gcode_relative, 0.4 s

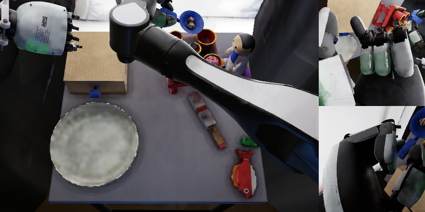R 612 -25 162, 14 8 -99, -99 1 -14, 12, tips 37 89 71, 38 52 77, 11 74 12, 24 73 -4, 37 72 -19. L 561 223 129, -8 0 -100, 0 -100 0, 26, tips 50 -100 60, 49 -49 63, 29 -76 1, 46 -71 -7, 57 -73 -27. Camera 149 0 702, 41 0 -91, 0 -100 0

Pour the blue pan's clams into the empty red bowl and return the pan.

T1 G91 G1 X0.4 Y0.7 Z0.1 A0.1 B0.0 C-0.3 S0.0
T2 G91 G1 X0.0 Y0.0 Z0.0 A0.0 B0.0 C0.0 S32.1
